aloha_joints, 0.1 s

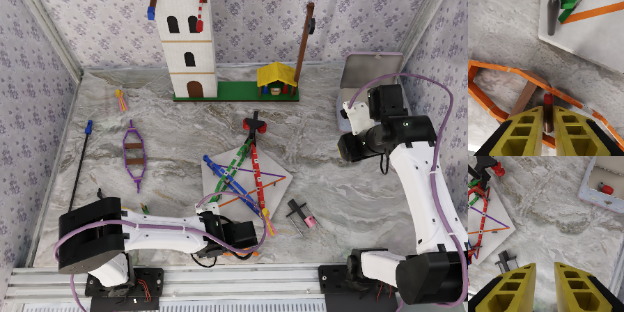R joints 2 71 73 -68 -6 -13, 275 -277 216, 40 11 -91, 29 -96 0, 18. L joints -79 93 47 -44 -18 -89, 106 74 14, 31 7 -95, 21 -98 0, 8. Camera -152 2 953, 49 1 -87, -1 -100 -2
[-1.373, 1.625, 0.827, -0.771, -0.312, -1.548, 0.09, 0.032, 1.240, 1.275, -1.185, -0.107, -0.232, 0.19]

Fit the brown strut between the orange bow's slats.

[-1.445, 1.649, 0.840, -0.806, -0.427, -1.675, 0.00, 0.032, 1.240, 1.275, -1.185, -0.107, -0.232, 0.19]
